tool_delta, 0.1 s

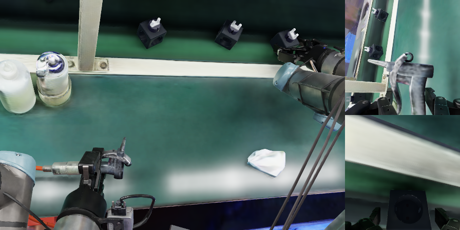R 602 831 580, -33 64 69, -90 0 -44, 87. L 43 727 145, 19 61 77, 18 75 -64, 55. Camera 862, 25 91 33, 96 -27 0

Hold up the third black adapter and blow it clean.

R497500457500500500501 L500500500500500500459
